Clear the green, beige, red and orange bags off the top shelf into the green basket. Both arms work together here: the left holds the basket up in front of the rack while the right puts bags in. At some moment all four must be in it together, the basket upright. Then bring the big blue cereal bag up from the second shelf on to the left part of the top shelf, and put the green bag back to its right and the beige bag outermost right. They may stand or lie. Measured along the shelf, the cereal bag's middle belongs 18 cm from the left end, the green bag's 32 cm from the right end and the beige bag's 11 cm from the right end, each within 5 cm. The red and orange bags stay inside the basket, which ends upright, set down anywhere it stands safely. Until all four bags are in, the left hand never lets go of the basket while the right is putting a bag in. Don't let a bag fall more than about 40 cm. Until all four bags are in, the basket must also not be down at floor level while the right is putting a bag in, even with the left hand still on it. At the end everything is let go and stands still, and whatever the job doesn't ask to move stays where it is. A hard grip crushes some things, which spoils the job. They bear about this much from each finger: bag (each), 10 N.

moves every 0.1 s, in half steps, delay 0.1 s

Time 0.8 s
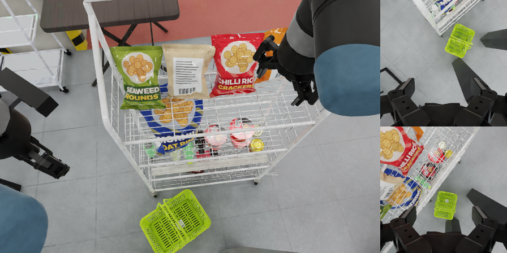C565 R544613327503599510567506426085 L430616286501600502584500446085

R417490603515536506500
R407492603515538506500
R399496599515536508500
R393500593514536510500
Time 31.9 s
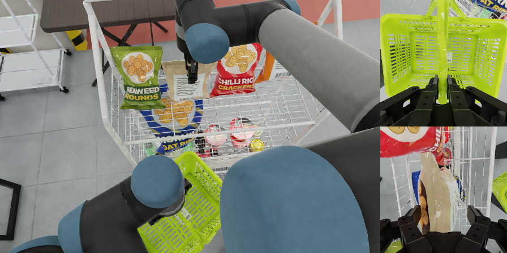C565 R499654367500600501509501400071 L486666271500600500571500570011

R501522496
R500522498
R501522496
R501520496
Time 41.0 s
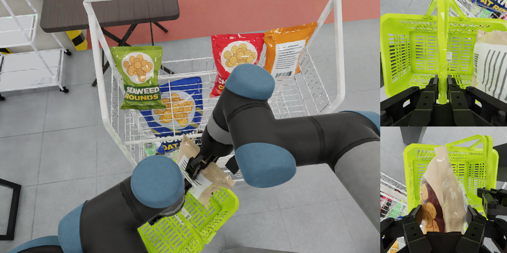C565 R506656292477594476429467437064 L486666271500600500571500570011

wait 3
R500508502
R499526506500500498500
R499554512503500495500
R499580514506498491500
R499598514507498489500
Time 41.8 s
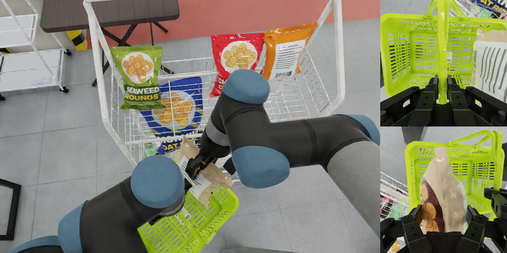C565 R506662293479595477429469437064 L486666271500600500571500570011

R498608508509498490500
R500612500509500490500
R500610492509500490500
R501602486509500488500
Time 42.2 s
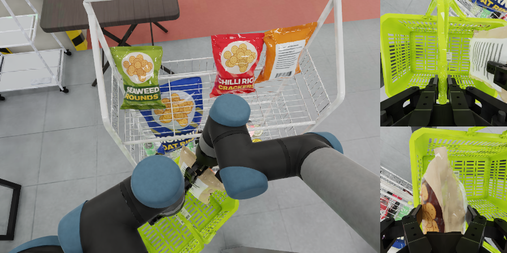C565 R506682295485597483427477435064 L486666271500600500571500570011

R502590482509498490500
R505574479508498492500
R505556481506500493500
R503534486
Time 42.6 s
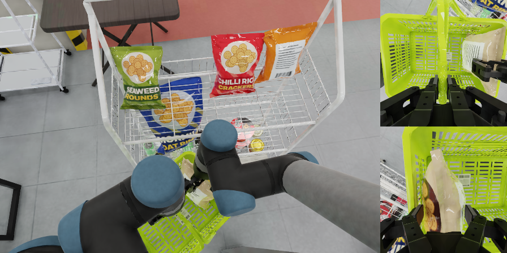C565 R507697292491599488426485434064 L486666271500600500571500570011

R499514494
R499504496
hold
hold
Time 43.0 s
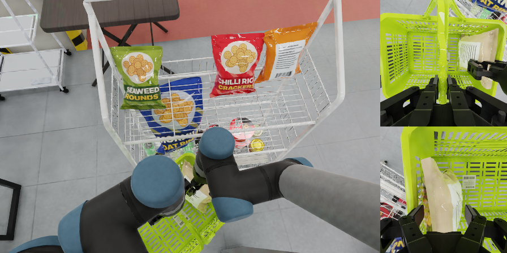C565 R507700291492599489426487434064 L486666271500600500571500570011

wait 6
R501494504
R501476513
R502448527
R501420537
R504394540
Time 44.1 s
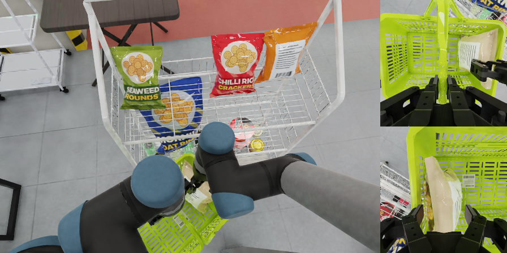C565 R507695293492599488426486434064 L486666271500600500571500570011

R505376536
R509362529
R513360515
R516364504
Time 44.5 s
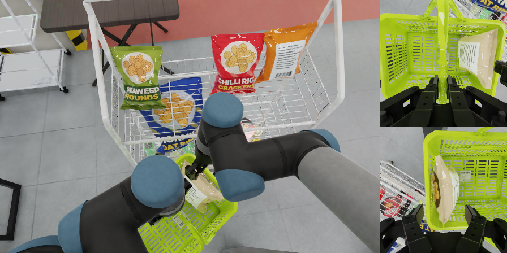C565 R509673298492599488426486434064 L486666271500600500571500570011

R514378495
R510402492
R508436494
R504468499
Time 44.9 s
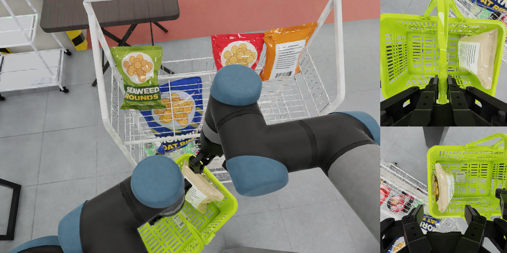C565 R511653296492599488426486434064 L486666271500600500571500570011

R503488503
R501494504
R501494504
R499496504
R499496504
R499496504
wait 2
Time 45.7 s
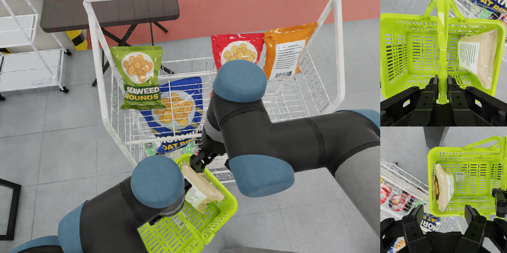C565 R511651296492599489426487434064 L486666271500600500571500570011

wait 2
R497496514502496500500
R485486552508486500500
R468476605515472498500
R445470657522458495500
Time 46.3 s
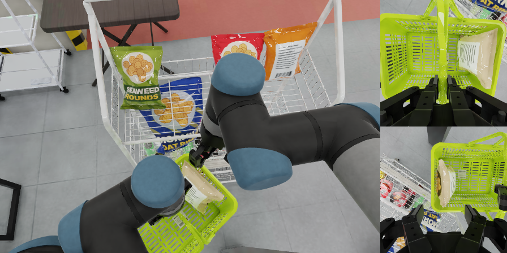C565 R510649302493599492430489430064 L486666271500600500571500570011

R419472696527448492500
R394482721531440491500
R372498728533436490500
R355516722534436488500
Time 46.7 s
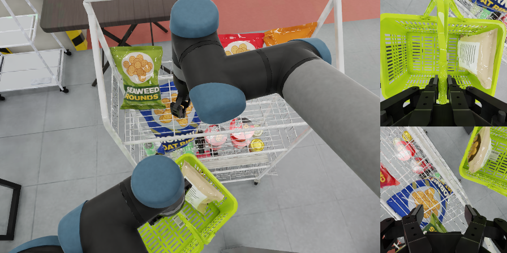C565 R495644338497600508456506410064 L486666271500600500571500570011

R345532701532440487500
R346544672528446486500
R362550635524454487500
R390546596519466490500
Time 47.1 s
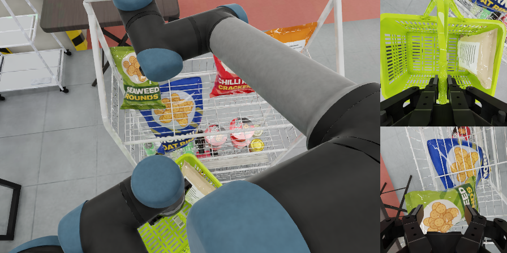C565 R468649375498596527492527404064 L486666271500600500571500570011

R429534555512478493500
R466520520505490497500
R489510503
R497506497
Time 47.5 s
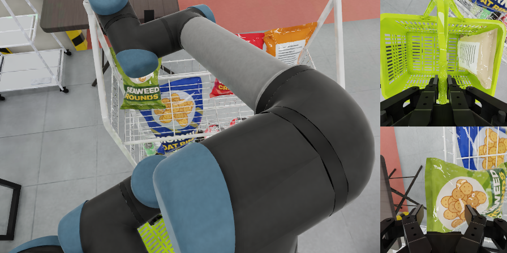C565 R456653385498594534506534406064 L486666271500600500571500570011

R497506497
R499506498
R499506498
R499506498
R499506498
R499504498
hold
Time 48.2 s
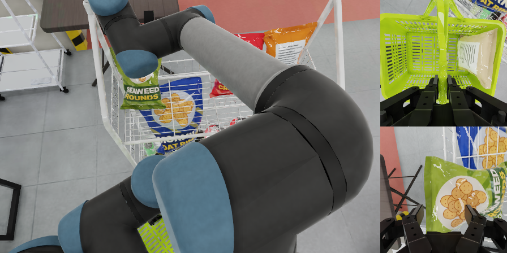C565 R456654385498594534506534406064 L486666271500600500571500570011

hold
R500502500500500500521 L500500500500506500490
R500502500500500500521 L500500500500512500490
R500504500500500500519 L500500500500526500490
R500504500500500500508 L500500500500538500490
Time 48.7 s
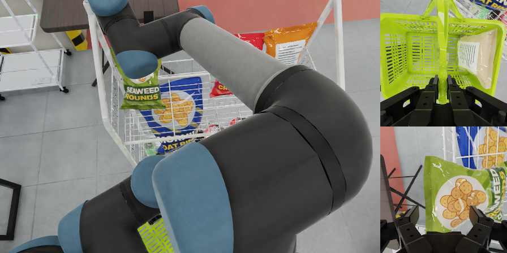C565 R456654385498594534506534406081 L486666271500600500575500566011

R499514504498500500500 L500500500500554500490
R500524508496500499500 L500500500502564500490
R501532504494500499500 L500500500502572500490
R501530502 L500500500500576500490
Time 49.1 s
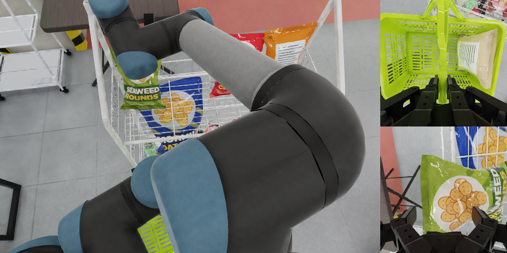C565 R455657385498595532506532406085 L486666271500600500593500537011

R502520500 L500500500500556500490
R502508490496500501500 L500500500500566500490
R503498478494500501500 L502500500500580500490
R503490472490500500500 L502500500500596500490
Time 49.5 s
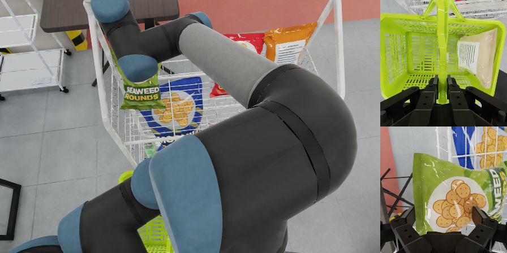C565 R455661384498595530506530405085 L486666271500600500600500495011

R503482472490500500500 L502500500500588500490
R502480476492500500500 L500500502500572500490
R502476476492500500500 L500500502500574500490
R502476476492500500500 L500500500500576500490
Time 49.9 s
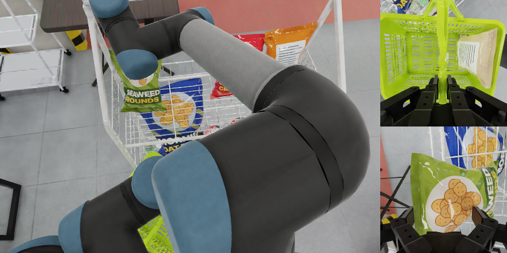C565 R456659379499597524506524403085 L486667271500600500583500444011

R499476477492500500500 L502498500500574500490
R499476477494500501500 L502498500500572500490
R498476475492500500500 L502500500500576500490
R498476475491500502500 L502500500500572500490
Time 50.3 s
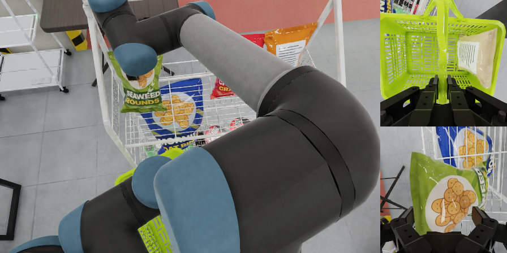C565 R457656375500598519506519402085 L486667271500600500548500412011

R498476475491500502500 L500500500500568500490
R499476477494500501500 L500500502500564500490
R501476478494500501500 L500500502500564500490
R499480485 L500500500500542500490
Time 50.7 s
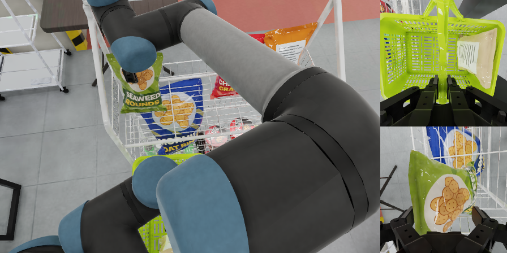C565 R457654370500599513506513401085 L486667271500600500506500400011

R499480487496500501500 L502498500500534500490
R501480488496500501500 L502498500500534500490
R501480486494500501500 L501500502500540500490
R499480487 L500500500500536500490
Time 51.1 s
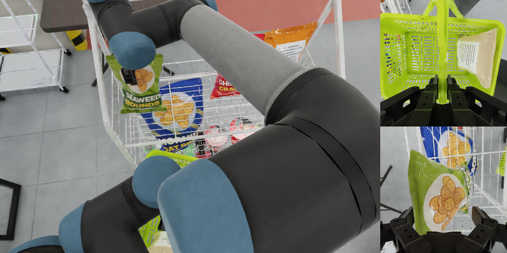C565 R457652367500600509507509401085 L486666271500600500481500402011

R500482490496500501500 L500500500500530500490
R500480490 L500500500500526500490
R500482490496500501500 L500500502500522500490
R500482492 L500500500500518500490
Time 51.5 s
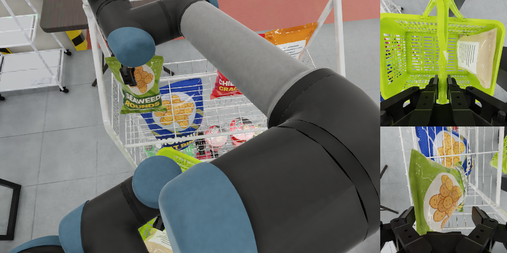C565 R457651364500600506507506400085 L486666271500600500463499407011

R499484494498502501500 L500500500500516500490
R499486494498502501500 L502500500500514500490
R501486494 L500500502500514500490
R501486496 L500500502500512500490
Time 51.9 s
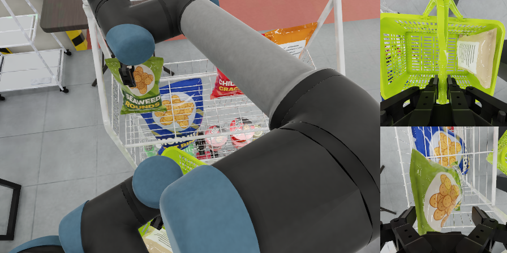C565 R457650363500600504506504400085 L486667271500600500453499412011

R500484498500500500500 L502500500500512498490
R501486496 L502500500500510498490
R501486496498500501500 L502500500500510500490
R500490498 L500500500500506500490
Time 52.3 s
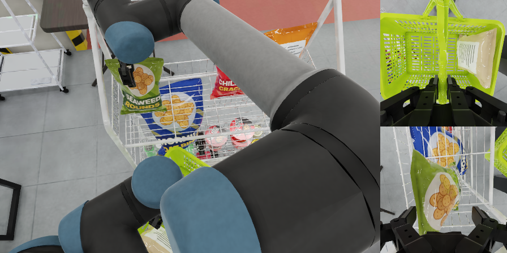C565 R457649362500600503506502400085 L486667271500600500447500415011

R500490498 L500498500500508500490
R500488498 L500498500500510500490
R500488498500500500500 L502500500500514500490
R501488496 L501500502500512500490
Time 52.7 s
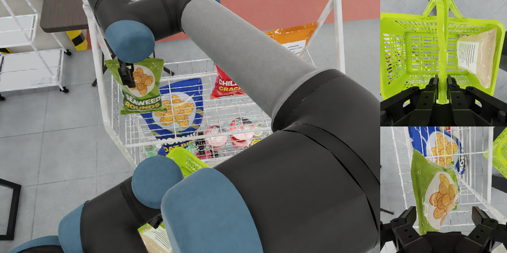C565 R457649361500600502506502400085 L486667270500600500442499418011

R501490496498500500500 L501498502500512500490
R501490496 L500498500500512500490
R499490496 L502500500500512500490
R499490498500500502500 L502500500500510498490
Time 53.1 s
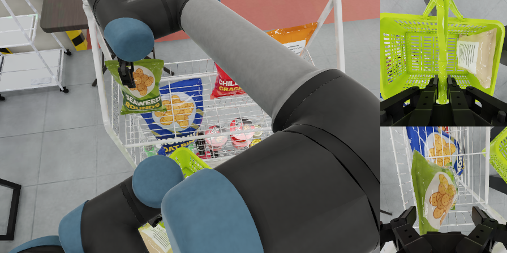C565 R457648360501600500506500400085 L486667271499600499436499423011

R499490498 L502500500500512500490
R500492500 L502498500500514500490
R501490502 L502498500500512500490
R501490502 L501500502
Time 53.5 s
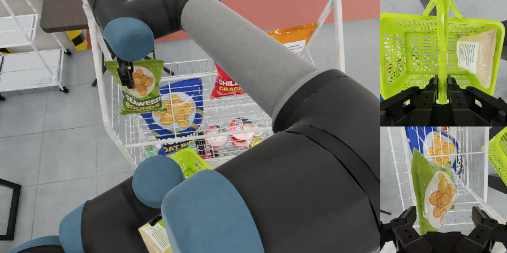C565 R457648360500600500506500400085 L486667271499600499431499428011

R501494502 L501500502
R501496502
R500496502
hold
hold
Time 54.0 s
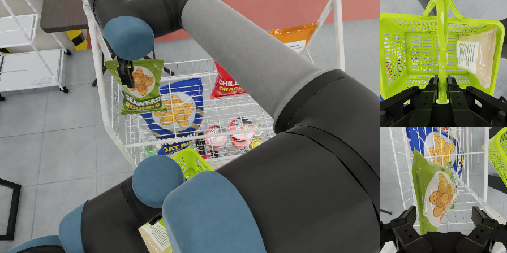C565 R457647360500600500506500400085 L486667271500600500429500429011

hold
hold
R500502500500500500460
R500502500500500500460
R500504500500500500460
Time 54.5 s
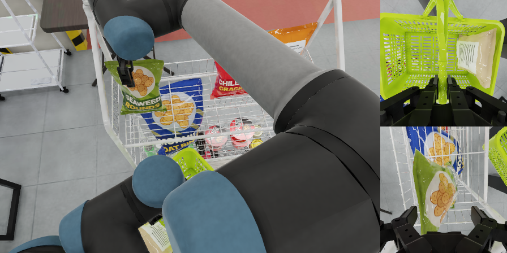C565 R457647360500600500506500400068 L486667271500600500429500429011

R500506500498500500474
R500510500498500500488
R502516500
R502518500
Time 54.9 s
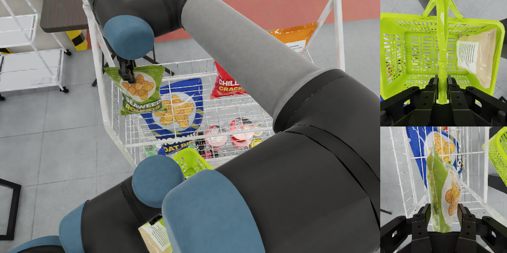C565 R457647360500600500506500400042 L486667271500600500429500429011

R502520499
R500520498
R500522498
R500520498
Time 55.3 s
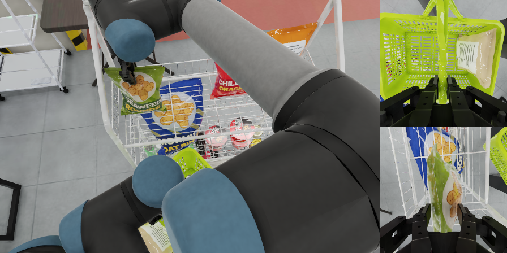C565 R457649360499600500506500400042 L486667271500600500429500429011

R500520498
R500518498
R500518498
R501518496
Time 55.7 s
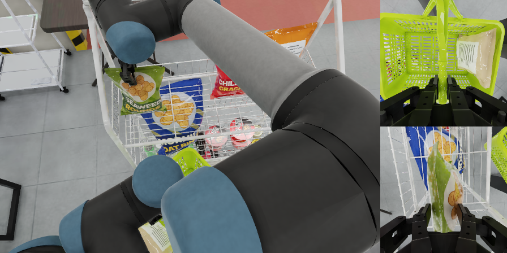C565 R457650360499600500506500400042 L486667271500600500429500429011

R501518496
R501518496
R501518496
R501520496
